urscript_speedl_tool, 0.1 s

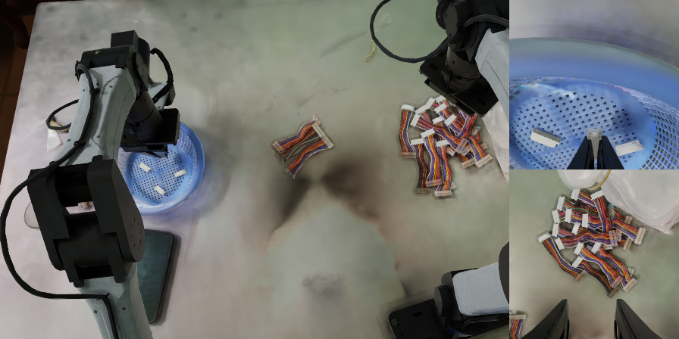R 221 671 357, 18 97 16, 69 0 -72, 31. L -260 825 358, 1 100 -9, 100 -1 -2, 6. Camera 864, -10 93 36, 99 11 0

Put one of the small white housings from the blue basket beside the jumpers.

speedl(in_tool([0.000, 0.000, 0.000, 0.00, 0.00, 0.00]), a=5) # right
rq_move(173) # right
speedl(in_tool([-0.001, 0.000, 0.022, 0.00, 0.00, 0.00]), a=5) # left
rq_move(245) # left
